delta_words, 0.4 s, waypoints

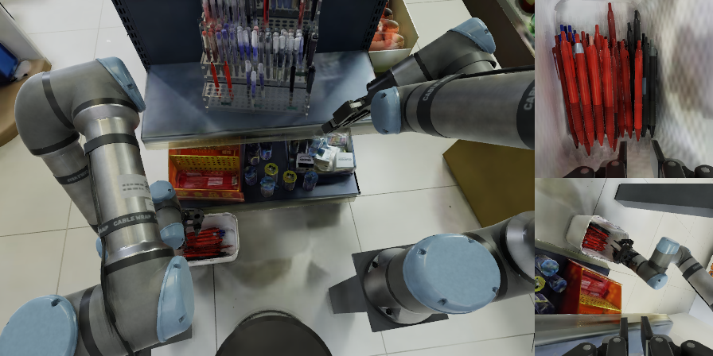R 143 591 400, -73 66 -16, -55 -71 -44, 15. L -301 1109 249, 1 97 -26, 6 -26 -96, 24. Camera 1250, 0 91 42, 100 0 0

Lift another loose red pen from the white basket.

R away 1 tipaway 0 open 1 L right 40 down 69 near 23 tipnear 10 tipright 1 close 11
